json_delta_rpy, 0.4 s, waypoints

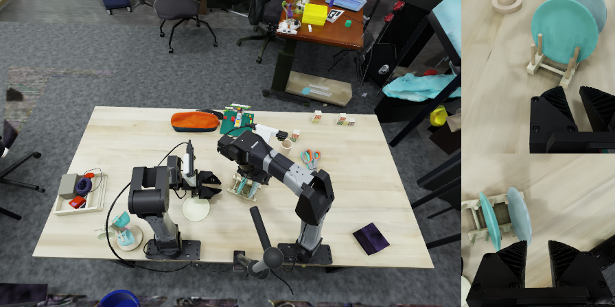R 235 -64 167, 11 -33 -94, -45 -86 24, 28. L 249 91 61, 12 -92 -37, -99 -12 -3, 25. Camera -176 46 1004, 53 0 -85, 3 -100 2

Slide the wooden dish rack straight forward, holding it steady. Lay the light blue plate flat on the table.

{"right": {"position": {"x": -1.8, "y": -0.9, "z": -49.0}, "rotation": {"roll": -0.3, "pitch": 0.0, "yaw": 0.2}}, "left": {"position": {"x": 1.1, "y": -43.7, "z": -14.5}, "rotation": {"roll": 0.2, "pitch": 2.3, "yaw": 0.3}, "grip": 0.27}}
